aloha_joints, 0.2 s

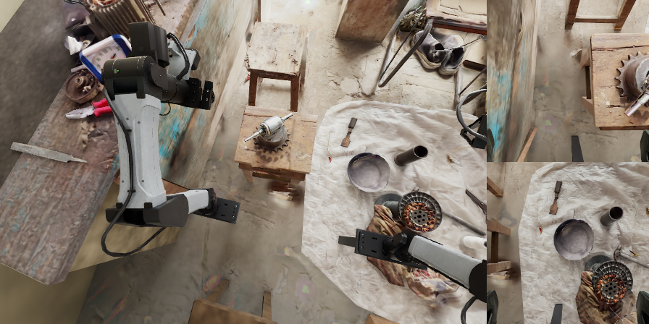R joints -13 77 97 -83 -6 -12, 280 -356 315, 47 0 -89, 1 -100 1, 98. L joints 13 76 98 -83 7 12, 274 352 321, 48 -2 -88, -1 -100 1, 98. Camera -24 87 797, 27 17 -95, 22 -97 -11
[0.224, 1.332, 1.703, -1.456, 0.122, 0.202, 1.00, -0.221, 1.349, 1.700, -1.446, -0.099, -0.211, 1.00]

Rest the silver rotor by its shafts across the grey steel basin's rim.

[0.206, 1.327, 1.686, -1.443, 0.122, 0.207, 1.00, -0.221, 1.349, 1.700, -1.446, -0.099, -0.211, 1.00]
